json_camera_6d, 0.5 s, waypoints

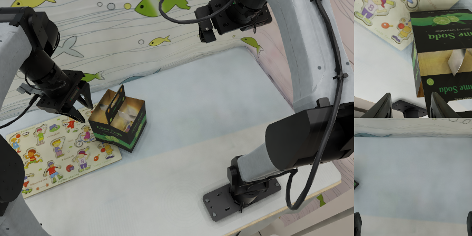R 100 -192 590, -18 11 98, 92 -34 21, 98. L -220 -14 637, 31 56 77, 35 -82 46, 37. Camera 709, 0 -53 -85
{"right": {"position": [0.100, -0.192, 0.590], "rotation": [-0.357, -0.933, 0.035, 0.916, -0.342, 0.210], "gripper": 0.098}, "left": {"position": [-0.220, -0.014, 0.637], "rotation": [-0.886, -0.129, 0.445, 0.349, -0.819, 0.456], "gripper": 0.037}}

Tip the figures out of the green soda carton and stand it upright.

{"right": {"position": [0.100, -0.192, 0.590], "rotation": [-0.357, -0.933, 0.035, 0.916, -0.342, 0.210], "gripper": 0.098}, "left": {"position": [-0.206, -0.002, 0.662], "rotation": [-0.789, 0.079, 0.609, 0.315, -0.799, 0.512], "gripper": 0.038}}
